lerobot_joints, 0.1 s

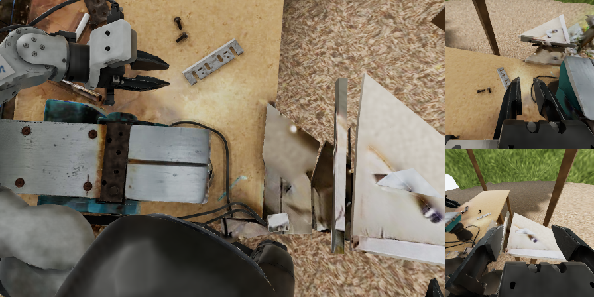R joints 16 -16 -72 -40 24 48 81, 167 -275 231, 88 40 -26, 40 -91 -4, 80. L joints -56 99 -91 -4 -73 -25 -38, 254 181 144, 42 -76 -49, -85 -52 7, 21. Camera 108 10 761, 14 7 -99, 45 -89 0
{"right_j1.pos": 15.8, "right_j2.pos": -15.7, "right_j3.pos": -71.7, "right_j4.pos": -39.9, "right_j5.pos": 23.8, "right_j6.pos": 47.8, "right_j7.pos": 81.1, "right_grip.pos": 100, "left_j1.pos": -55.6, "left_j2.pos": 99.5, "left_j3.pos": -91.3, "left_j4.pos": -4.0, "left_j5.pos": -72.8, "left_j6.pos": -24.5, "left_j7.pos": -37.6, "left_grip.pos": 26}

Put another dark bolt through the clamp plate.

{"right_j1.pos": 15.8, "right_j2.pos": -15.7, "right_j3.pos": -71.7, "right_j4.pos": -39.9, "right_j5.pos": 23.8, "right_j6.pos": 47.8, "right_j7.pos": 81.1, "right_grip.pos": 100, "left_j1.pos": -56.8, "left_j2.pos": 90.7, "left_j3.pos": -89.5, "left_j4.pos": -0.1, "left_j5.pos": -82.7, "left_j6.pos": -15.0, "left_j7.pos": -21.0, "left_grip.pos": 26}
